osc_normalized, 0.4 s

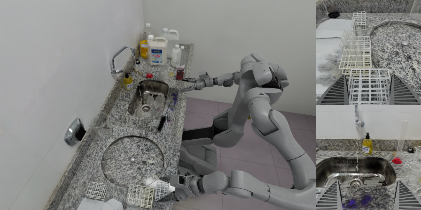R 366 -271 272, 93 -4 -35, -3 -100 2, 119. L 391 506 245, 71 4 -71, 5 -100 -1, 96. Camera 360 724 1153, 13 -64 -75, -98 -20 0

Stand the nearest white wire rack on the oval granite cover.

[0.000, 0.000, 0.000, 0.000, 0.000, 0.000, -0.98, 0.003, -0.135, 0.001, 0.000, 0.000, 0.000, -0.54]
